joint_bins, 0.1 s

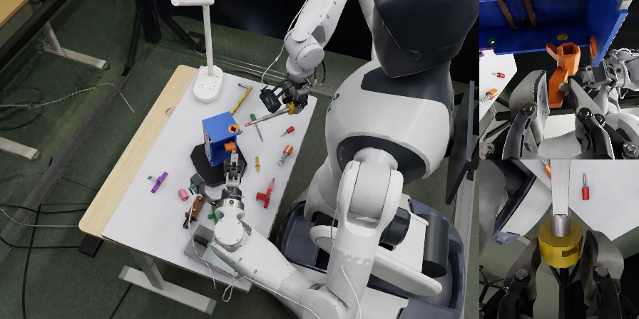R joints 38 -52 -27 -130 34 35 73, 249 -117 223, 0 0 -100, 71 -70 0, 40. L joints 97 -44 -73 -105 -44 -14 -51, 360 123 216, 30 -95 6, -7 4 100, 20. Camera 110 743 1244, 19 -51 -84, -94 -35 0

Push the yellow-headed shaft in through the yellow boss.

133 124 125 129 134 128 124 0 127 127 129 129 127 128 127 0
